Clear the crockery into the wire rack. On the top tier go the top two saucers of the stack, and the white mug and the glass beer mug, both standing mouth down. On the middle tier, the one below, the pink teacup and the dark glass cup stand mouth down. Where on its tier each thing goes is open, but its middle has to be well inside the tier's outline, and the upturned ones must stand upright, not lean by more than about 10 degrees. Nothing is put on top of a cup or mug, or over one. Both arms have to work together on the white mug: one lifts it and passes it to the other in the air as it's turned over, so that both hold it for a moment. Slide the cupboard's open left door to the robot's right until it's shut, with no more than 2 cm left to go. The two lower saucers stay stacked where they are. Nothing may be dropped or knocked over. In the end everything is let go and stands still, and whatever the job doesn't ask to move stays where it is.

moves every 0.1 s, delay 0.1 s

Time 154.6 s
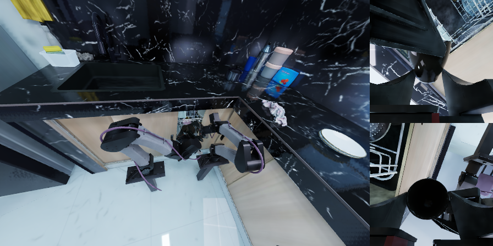C546 R521644367413549510507531405086 L512633363518522596433575496054

R524495507513496498500 L498497500
R526495507514495497500 L498497500
R528497506514495497500 L499497500
R531499506513495496500 L499497500
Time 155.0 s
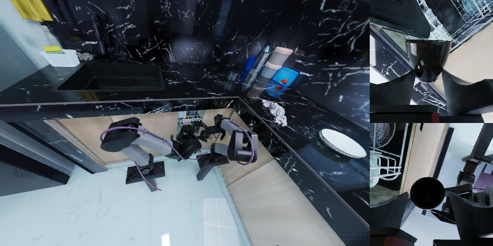C546 R528644367414550509506529404086 L512633363518522596433574496054

R529496505512496497500 L500498500500500499490
R527494505511495498500 L502499500499501498490
R515482502516492498500 L504512506493503496490
R503471500520489498500 L506524512488505493490
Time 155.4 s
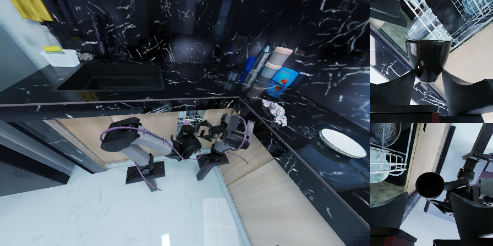C546 R535641368413548510505530405086 L512633364517522596433574495054

R495464493527490495500 L508541520480506490490
R490460487530492493500 L511554523475508489490
R493458487531497491500 L511566527471507490490
R498457491529501490500 L512571528469506491490
